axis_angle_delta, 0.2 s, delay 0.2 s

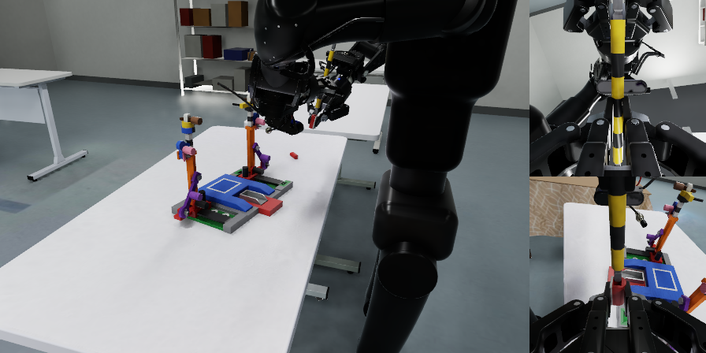R 279 -82 195, 23 87 -44, 97 -15 20, 17. L 257 -67 306, -15 -99 -2, 97 -15 21, 11. Camera 28 912 470, 34 -85 -40, -93 -37 0

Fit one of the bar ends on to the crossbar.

right position: 0.0 -0.1 0.4; rotation: -0.49 -0.84 -0.23 0.1; gripper: 0.0
left position: 0.0 0.0 0.0; rotation: 0.97 -0.09 0.21 0.1; gripper: 0.0
